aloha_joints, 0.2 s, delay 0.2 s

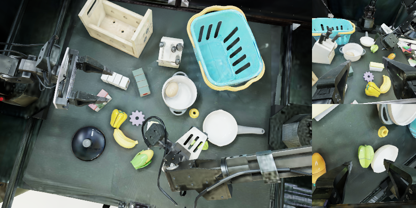R joints 21 23 5 -15 83 54, -83 -112 77, 38 -22 -90, 80 -41 44, 67. L joints 0 -34 71 -10 -24 -4, 13 141 204, 7 -97 -24, -97 -12 20, 68. Camera -107 -10 699, 19 4 -98, 17 -98 0
[0.008, -0.593, 1.248, -0.177, -0.416, -0.062, 1.00, 0.367, 0.395, 0.084, -0.270, 1.442, 0.950, 0.99]

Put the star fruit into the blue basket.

[0.008, -0.593, 1.248, -0.177, -0.416, -0.062, 1.00, 0.380, 0.446, 0.029, -0.289, 1.503, 1.007, 0.87]
